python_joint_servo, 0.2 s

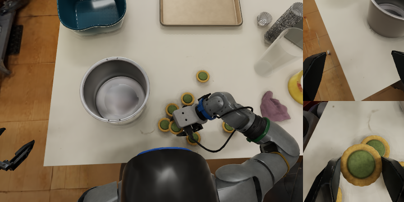R joints -33 -60 29 -34 23 34 71, 169 -65 49, -21 64 -74, 96 28 -4, 47. L joints 51 69 90 -5 -39 47 -84, 161 350 192, 73 -37 -58, -44 -90 2, 82. Camera 79 24 665, 29 -3 -96, -10 -100 0
right.servo_j([-0.569, -1.051, 0.513, -0.592, 0.406, 0.585, 1.237])
right.gripper.move(0.047)
left.servo_j([0.882, 1.203, 1.575, -0.079, -0.688, 0.827, -1.464])
left.gripper.move(0.082)

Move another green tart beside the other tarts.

right.servo_j([-0.356, -1.128, 0.414, -0.845, 0.457, 0.696, 1.052])
right.gripper.move(0.044)
